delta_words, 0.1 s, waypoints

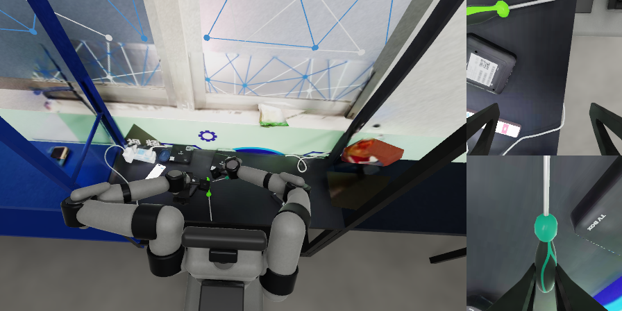R 44 1156 596, 17 98 8, -28 -3 96, 17. L -182 1043 443, -2 100 -2, -2 -2 -100, 89. Camera 1221, 2 85 52, 100 -2 0

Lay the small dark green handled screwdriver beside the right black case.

R right 119 down 5 near 67 ccw 19 tipright 2 close 14 L left 1 up 1 away 2
